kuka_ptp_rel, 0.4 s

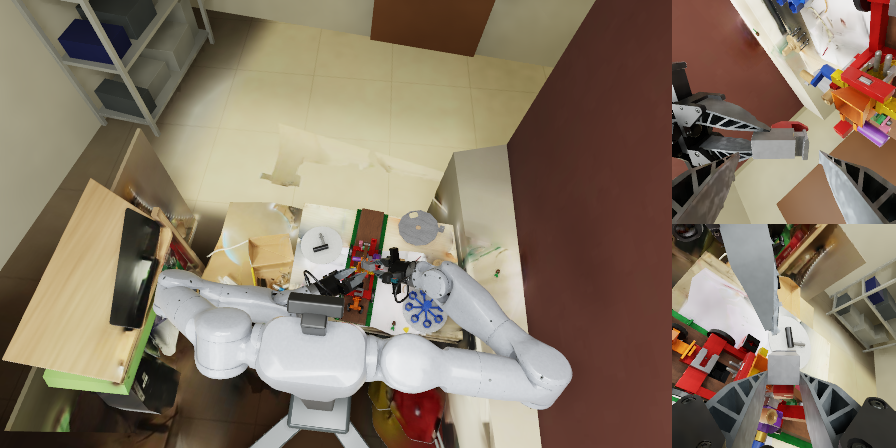R joints 9 2 -33 -128 11 -9 28, 325 -140 215, 35 70 -62, 76 18 62, 22. L joints 46 -42 12 -125 95 32 -18, 310 -91 209, 61 -78 -12, 48 49 -73, 62. Camera -155 -47 1355, 48 3 -88, 10 -99 2

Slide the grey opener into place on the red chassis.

R: GRIP(0.0)
L: PTP_REL {A1 0.18, A2 1.50, A3 0.44, A4 -1.11, A5 0.49, A6 0.23, A7 0.34}
L: GRIP(62.7)
